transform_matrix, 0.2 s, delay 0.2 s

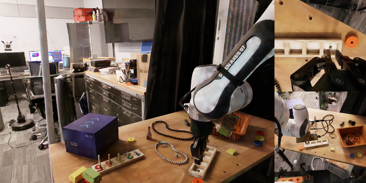R 398 -78 53, 0 0 -100, -18 98 0, 14. Camera 128 478 466, 70 -67 -25, -69 -72 -3
matrix: -0.983 -0.181 -0.002 0.398 -0.181 0.983 -0.002 -0.078 0.002 -0.001 -1.000 0.053; gripper: 0.014

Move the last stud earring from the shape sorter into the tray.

matrix: -0.983 -0.184 -0.002 0.398 -0.184 0.983 -0.001 -0.078 0.002 -0.001 -1.000 0.034
